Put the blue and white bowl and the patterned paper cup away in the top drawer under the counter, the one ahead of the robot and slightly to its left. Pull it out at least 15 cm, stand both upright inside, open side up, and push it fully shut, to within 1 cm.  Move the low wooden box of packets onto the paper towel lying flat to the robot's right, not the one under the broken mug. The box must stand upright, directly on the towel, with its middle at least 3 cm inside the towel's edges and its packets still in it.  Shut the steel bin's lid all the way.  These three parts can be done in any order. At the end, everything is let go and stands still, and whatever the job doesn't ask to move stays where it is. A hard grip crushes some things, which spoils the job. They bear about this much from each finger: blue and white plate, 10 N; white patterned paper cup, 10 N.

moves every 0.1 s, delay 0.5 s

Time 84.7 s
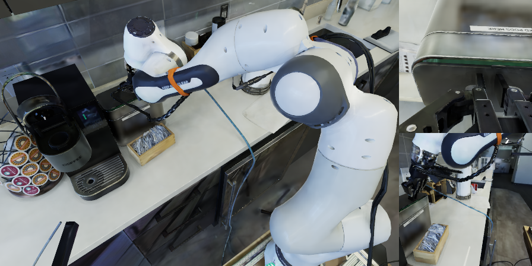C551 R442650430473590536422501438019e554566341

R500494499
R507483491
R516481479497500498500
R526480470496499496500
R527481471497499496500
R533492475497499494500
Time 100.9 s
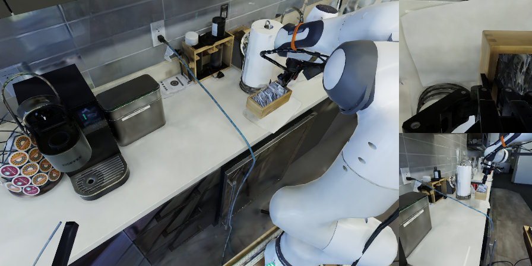C551 R594666458491599514420501440009e584562337

R524538506
R516539504
R510537504
R508531503
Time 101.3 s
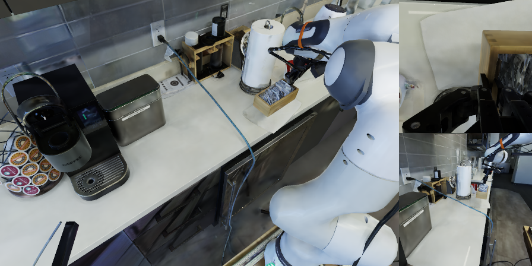C551 R603669463491599514420501440009e588566342

R507525502
R507520501
R507516500
R507513499
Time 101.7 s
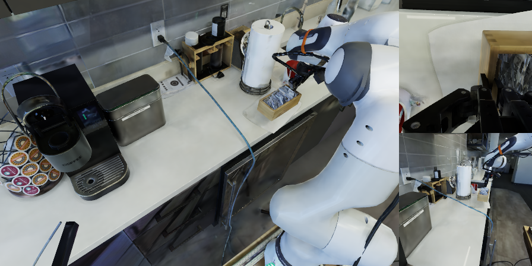C551 R608680464490599511420499441009e591570348

R506510499
R506509498
R506510498
R506511498
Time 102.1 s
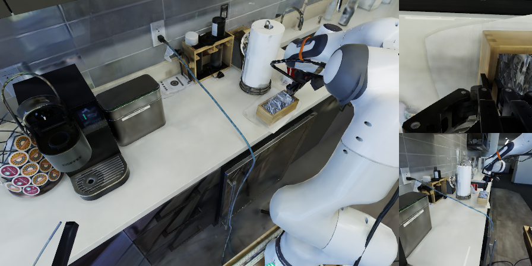C551 R608687465490599511420498441009e593573351

R506511497
R506508497
R506505497
R506504497
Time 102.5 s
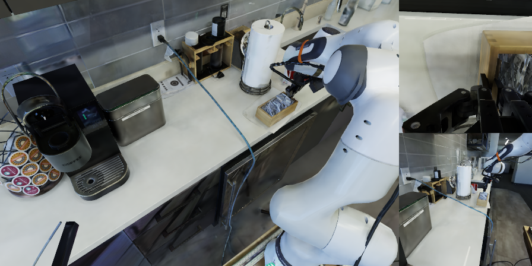C551 R608689465489599511420498441009e593574352

R506504497
R506504497
R506504497
R504504497
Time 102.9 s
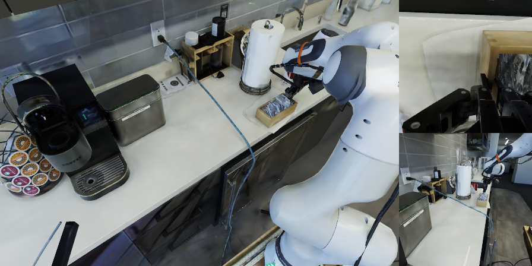C551 R608691465489599511419498441009e594575352

R503503497
R501503497
R500502498
R499501498
R499501498
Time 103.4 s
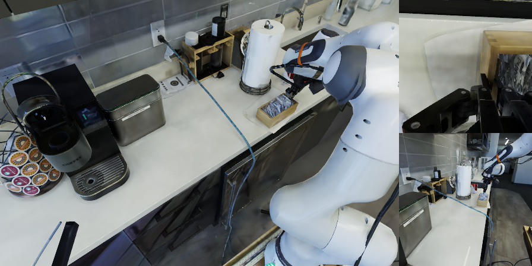C551 R609691465491599511420499440009e594575352

R499501498
R499501497
R499501497
R499501497
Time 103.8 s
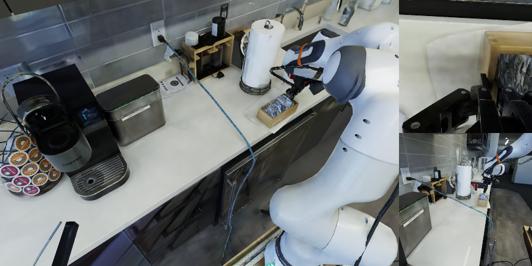C551 R610692465492599512420500440009e594575353

R499501497500500500514
R499501497500500500510
R499501497500500500510
R499499498
R499497500
R499496500
R499497500
R499498500
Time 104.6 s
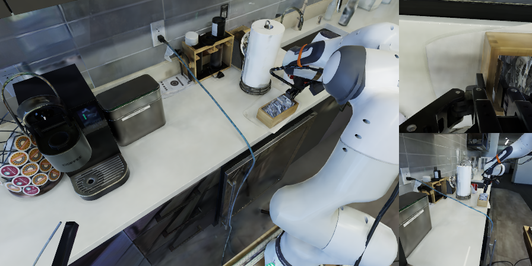C551 R610693465492599512420501439019e594575353

hold
hold
R499485500
R499471500
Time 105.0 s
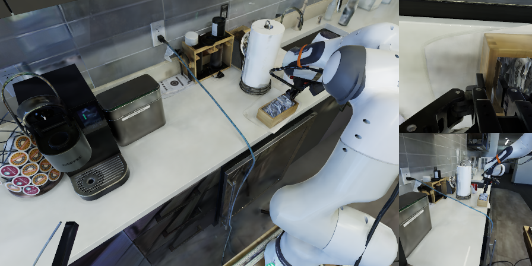C551 R610693464492599512420501439019e594575352

R500453494
R501440489
R502429482499501502540
R504425476499501502540
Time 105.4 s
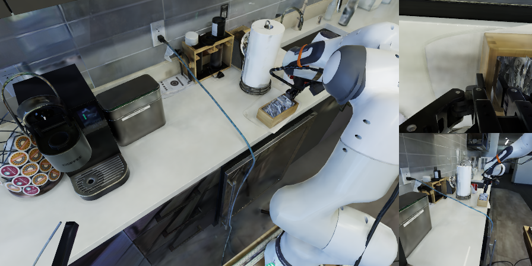C551 R610692464492599512420501439019e593574351

R502445479499501503540
R499468485500500503540
R496488491500500503540
R495500496499500504538
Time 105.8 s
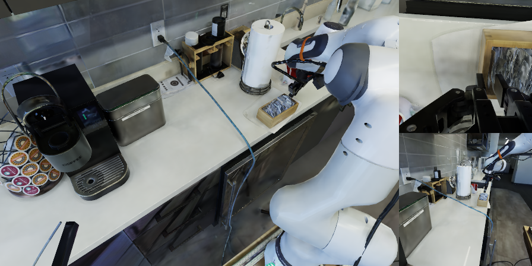C551 R610681463494599512421502439021e591571348

R495502498499500504529
R496499501500500504520
R497498502500499503510
R499498502
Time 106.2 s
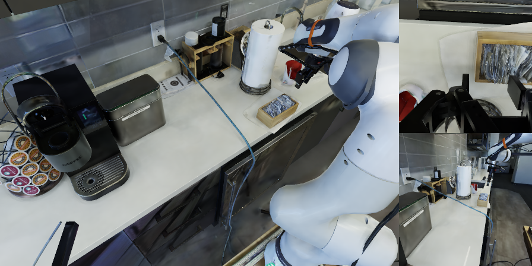C551 R612664458495599512420503440060e588564340

R499498502
R500498503
R500498503
R500499503
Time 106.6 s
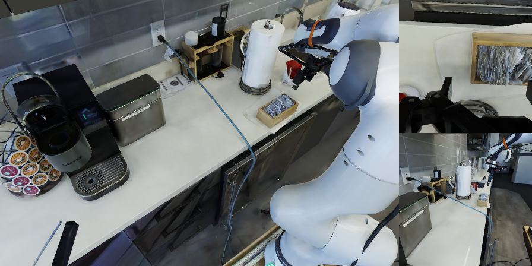C551 R611665457493599511420501440088e588564339

R501500503
R501501502
R501502502
R501502502
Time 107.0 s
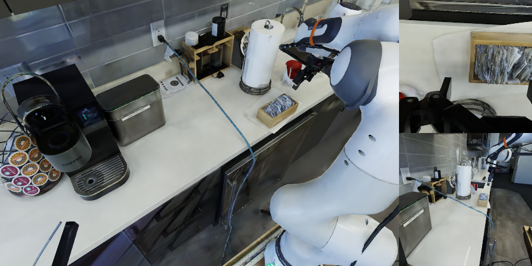C551 R611665457491599511420500440089e588564339

hold
hold
hold
hold
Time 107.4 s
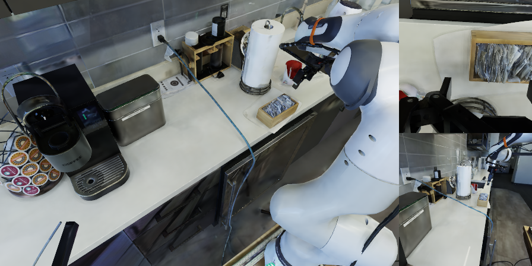C551 R611664457491599511420500440089e588564339

hold
hold
hold
hold
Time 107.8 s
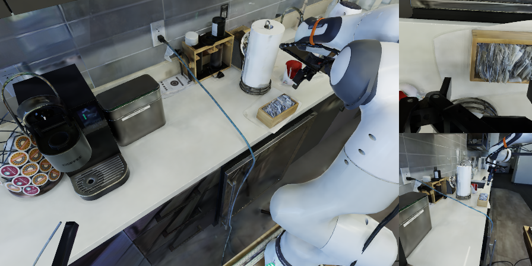C551 R611665458491599511420500440089e589564339

hold
hold
hold
hold
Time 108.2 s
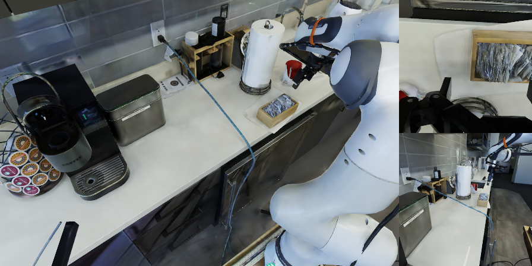C551 R611665458491599511420500440089e589564339

hold
hold
hold
hold
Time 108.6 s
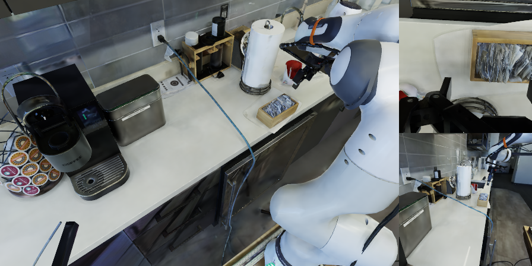C551 R611665458491599511420500440089e589564339

done
